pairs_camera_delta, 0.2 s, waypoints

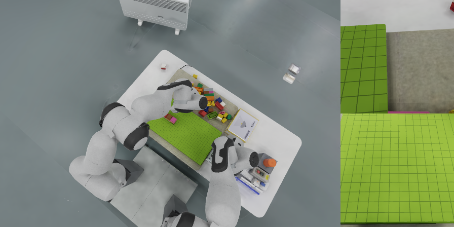R 277 207 1094, -34 2 94, 59 -77 22, 62. L 53 -94 1253, -44 -14 89, 65 -73 22, 60. Camera 1267, 0 -27 -96

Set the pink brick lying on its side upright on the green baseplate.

R: position x=+0 y=+0 z=+0 rotation rx=+0.0 ry=+0.0 rz=-0.1 grip=-1 | L: position x=+6 y=-3 z=+11 rotation rx=+0.5 ry=+0.7 rz=+0.7 grip=+1
